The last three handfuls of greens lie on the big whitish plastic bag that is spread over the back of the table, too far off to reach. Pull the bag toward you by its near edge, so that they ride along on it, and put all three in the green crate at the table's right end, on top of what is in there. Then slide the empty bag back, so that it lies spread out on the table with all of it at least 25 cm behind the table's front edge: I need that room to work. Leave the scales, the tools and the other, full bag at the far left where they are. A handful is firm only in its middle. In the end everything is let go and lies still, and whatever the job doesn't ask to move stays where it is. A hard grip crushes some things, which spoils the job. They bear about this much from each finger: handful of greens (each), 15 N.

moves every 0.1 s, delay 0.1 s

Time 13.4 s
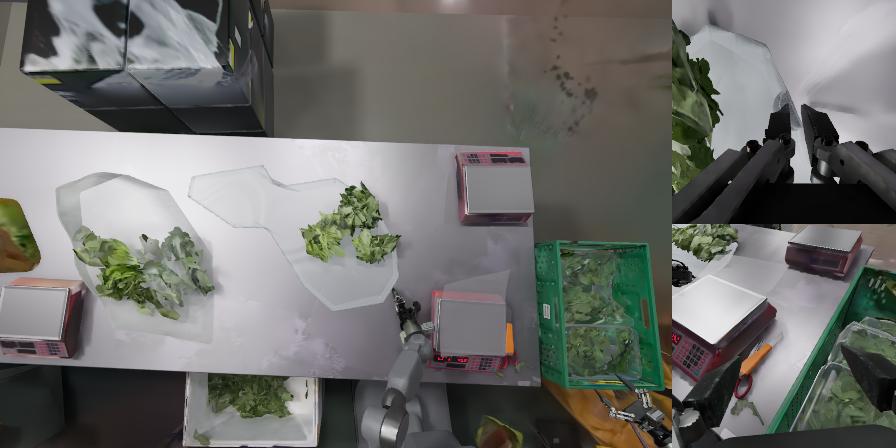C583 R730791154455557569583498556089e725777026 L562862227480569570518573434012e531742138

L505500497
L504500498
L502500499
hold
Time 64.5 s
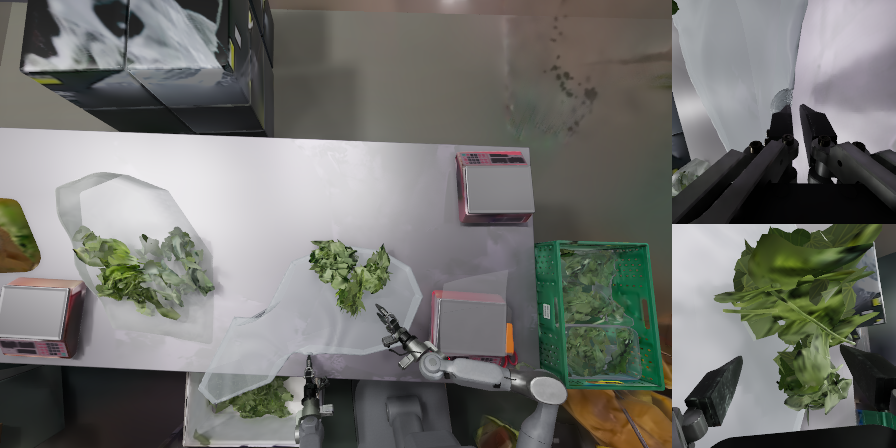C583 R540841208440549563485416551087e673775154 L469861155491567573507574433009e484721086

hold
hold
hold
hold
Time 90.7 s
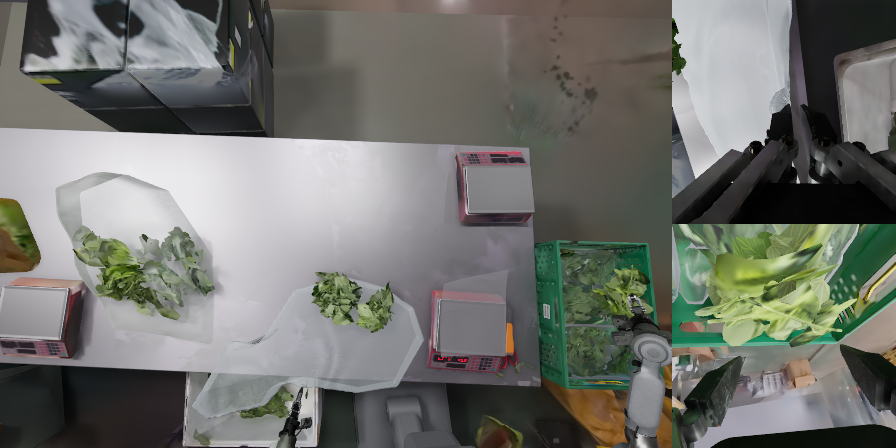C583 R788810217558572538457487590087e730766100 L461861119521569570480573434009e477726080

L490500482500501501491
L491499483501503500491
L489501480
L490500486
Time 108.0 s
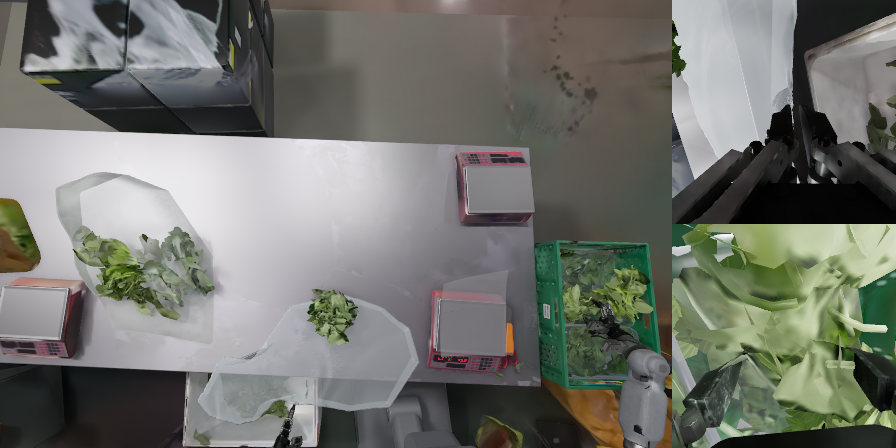C583 R766845209505586551506449586088e736776083 L455861105524569569477573435009e473729071

R503466488
R493454492505497501500
R488447496508494501500
R485443501510491501500
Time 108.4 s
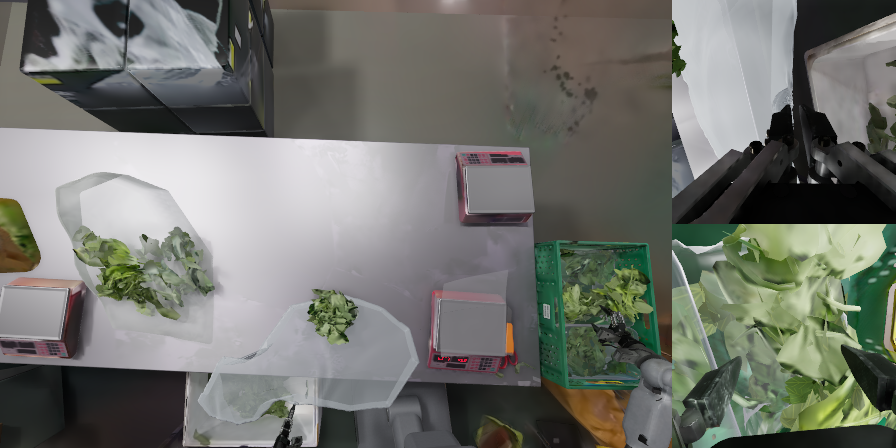C583 R765831203504585552503447585088e736780079 L455861105524569569477573435009e473729071

R484443504511490501500
R487451505510492501500
R490460504508494500500
R495477503505497500500
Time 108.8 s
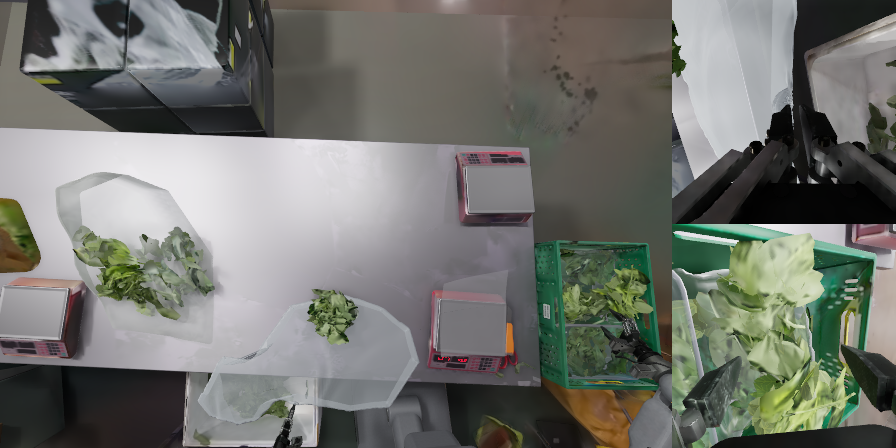C583 R760815203496579561493439579088e736783077 L455861105524569569477573435009e473729071

R498488503503499500500
R500495502
R500495502
R500495502
R500495502
R500496501
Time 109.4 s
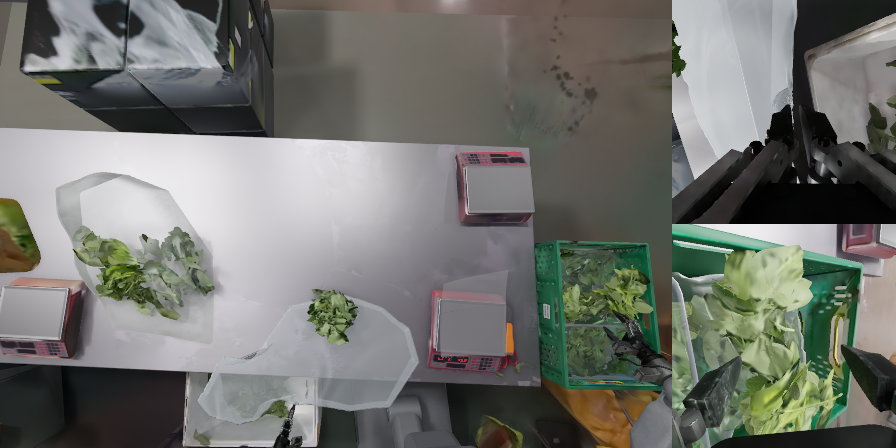C583 R759812204495578562493438578088e736784076 L455861105524569569477573435009e473729071

R500497501
hold
hold
hold
L501500510500504500491
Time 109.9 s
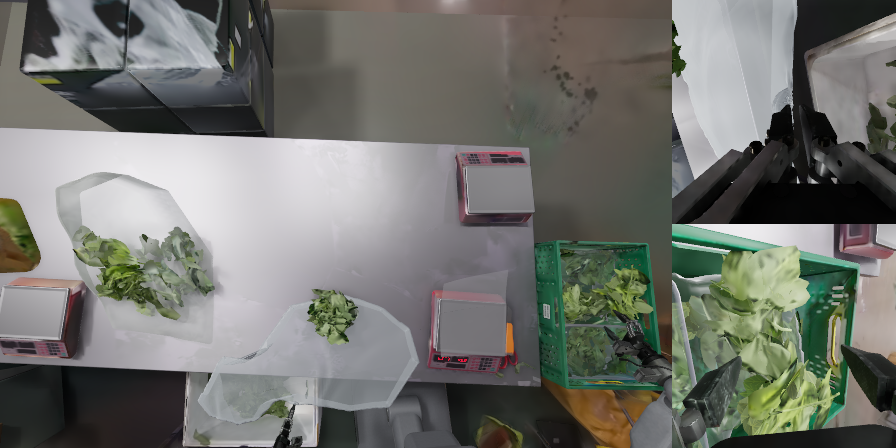C583 R759812204495578563493437577088e736784076 L455861105524569569477573435009e473729071

L502500521500507500491
L502499529501509501491
L504497535502509500491
L505496527503505499491
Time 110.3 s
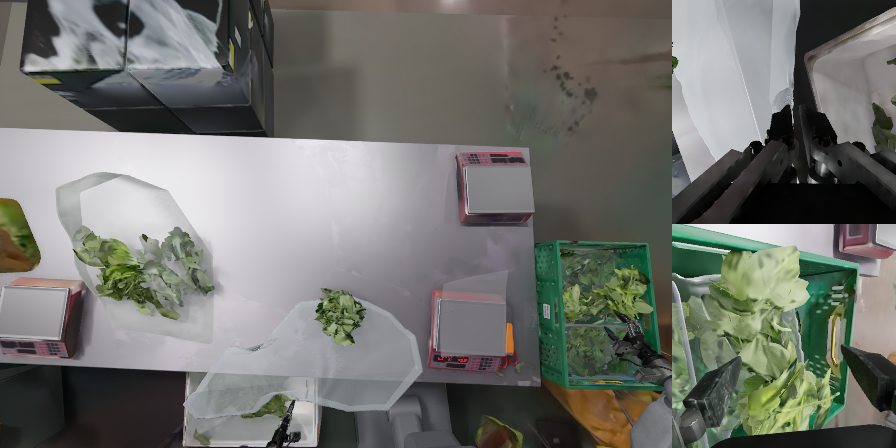C583 R759812204495578563493437577088e736784076 L455862112531570564470571437009e473729072

L503497522502504500491
L501501516500505500491
L502500519501506500491
L501500513501503500491
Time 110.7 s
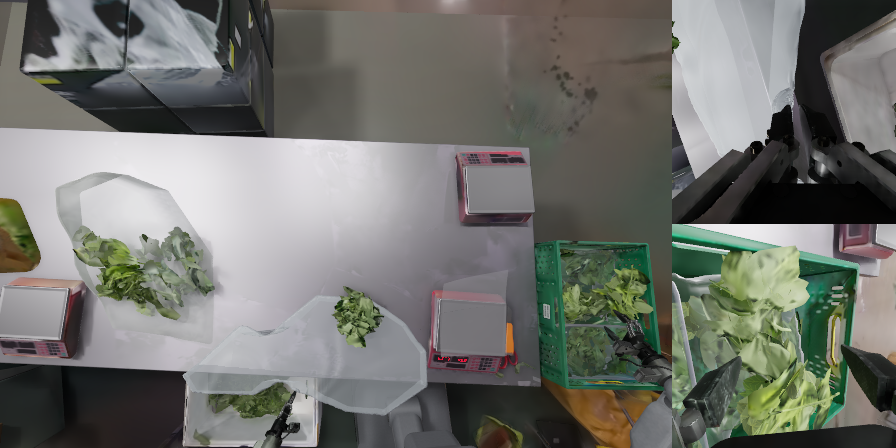C583 R759812204495578563493437577088e736784076 L455861120535569564466572440009e473730073

L502500509500502500491
L502500508500503500491
L501500510500503500492
L501500509500502500492
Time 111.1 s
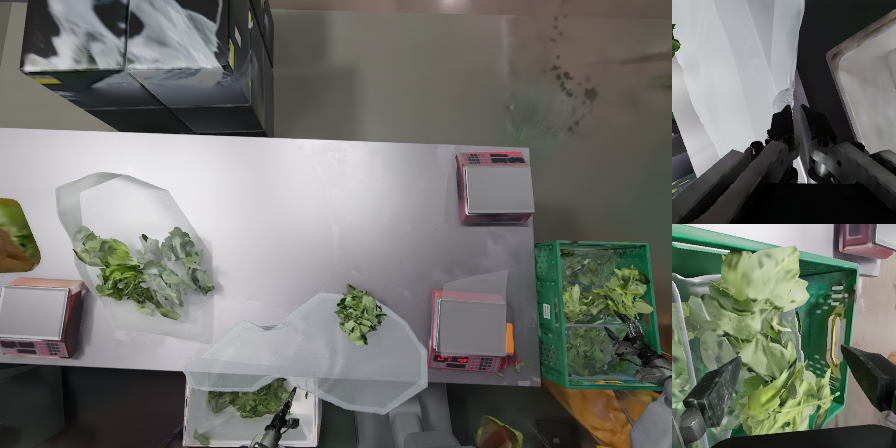C583 R759812204495578563493437577088e736784076 L456861123537569562463572441009e472731073

L502500508500502499492
L502500508500503499492
L501501507
L501500504
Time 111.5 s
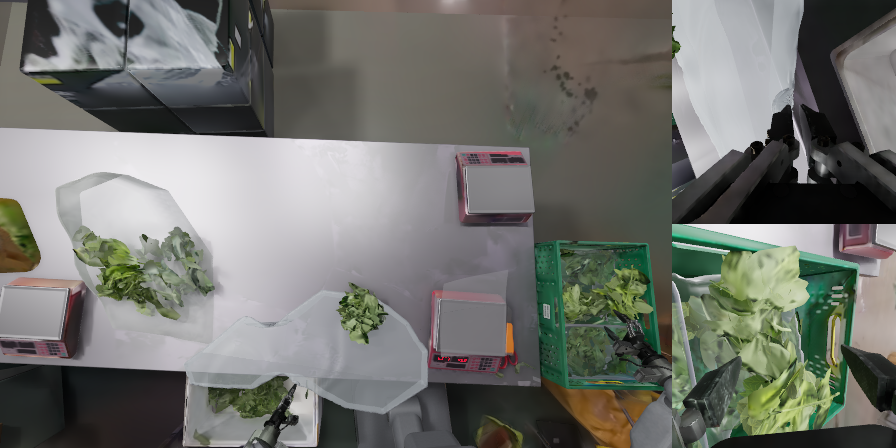C583 R759812204495578563493437577088e736784076 L456861126539569561462572442009e472731074

hold
hold
hold
hold
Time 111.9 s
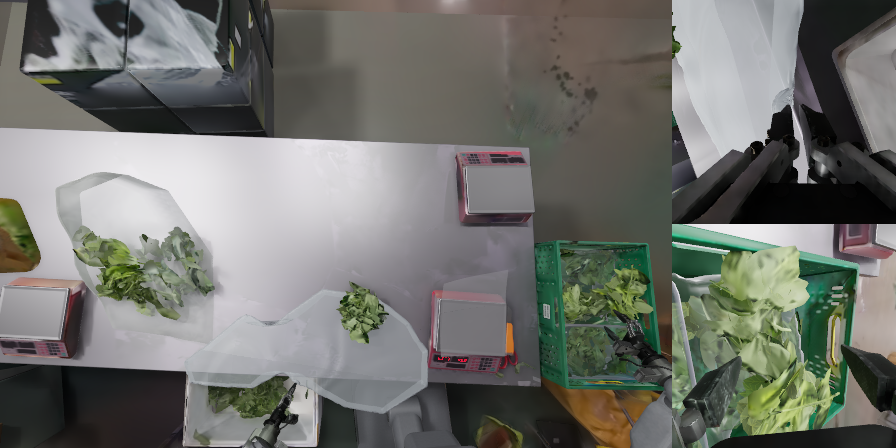C583 R759812204495578563493437577088e736784076 L456861126539569561462572442009e472731074

hold
hold
hold
hold
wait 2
